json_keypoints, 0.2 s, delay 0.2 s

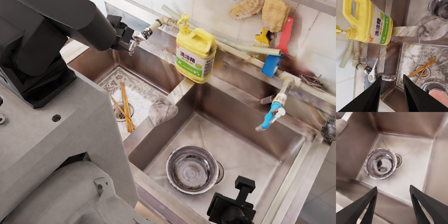R 295 -266 277, 58 37 -72, 35 -92 -19, 60. L 481 242 448, 55 -30 -78, -84 -14 -53, 38. Camera 17 -264 1041, 45 33 -83, 60 -80 0
{"right": {"points": [225.4, -310.9, 364.1, 281.2, -229.8, 284.7, 309.2, -303.2, 269.7]}, "left": {"points": [415.9, 278.8, 541.6, 457.0, 238.1, 432.5, 505.8, 246.5, 463.4]}}

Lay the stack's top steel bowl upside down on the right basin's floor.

{"right": {"points": [301.3, -284.1, 362.0, 334.9, -204.4, 269.8, 381.4, -268.4, 265.5]}, "left": {"points": [415.8, 278.8, 541.5, 456.3, 238.0, 432.0, 506.5, 246.6, 463.9]}}
